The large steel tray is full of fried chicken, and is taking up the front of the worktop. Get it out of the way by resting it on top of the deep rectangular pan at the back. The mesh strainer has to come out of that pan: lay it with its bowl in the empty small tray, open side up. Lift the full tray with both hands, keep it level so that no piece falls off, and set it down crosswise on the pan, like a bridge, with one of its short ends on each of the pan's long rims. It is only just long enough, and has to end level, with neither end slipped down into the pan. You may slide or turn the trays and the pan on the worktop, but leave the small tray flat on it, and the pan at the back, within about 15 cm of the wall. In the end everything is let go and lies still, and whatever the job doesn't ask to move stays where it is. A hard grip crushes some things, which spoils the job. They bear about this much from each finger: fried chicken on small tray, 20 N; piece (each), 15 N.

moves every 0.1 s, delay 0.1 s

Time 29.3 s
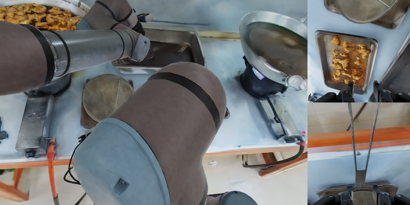C555 R483694333492574567400494495038 L522648409556583505463519591038

hold
R502500503500501500500
R507500510498503500500
R516501521496507500500
R528501534493511500500
R542500547491516501500
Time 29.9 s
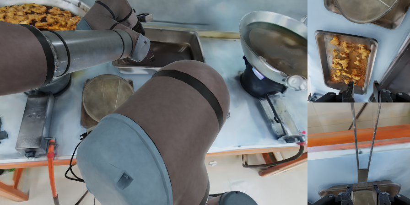C555 R484694334493574566400494496038 L522648409556583505463519591038

R557499557488520501500
R572498564486524503500
R586497567484528504500
R600495566482532506500
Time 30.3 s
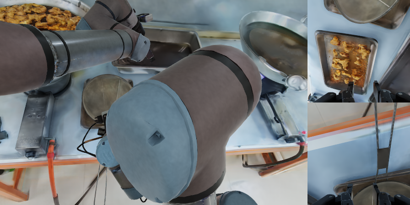C555 R497694348503581559401494513038 L522648409556583505463519591038

R611493561481535508500
R620491553481537511500
R594492537486529509500
R598490528487530511500
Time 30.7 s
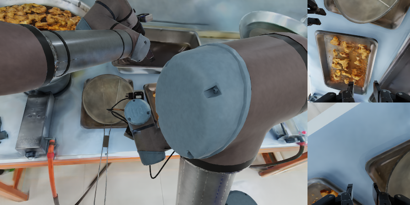C555 R522693364513589543409493541038 L522648409556583505463519591038

R600488520487531513500
R608485513487534515500
R613483506487537517500
R611481498489537518500
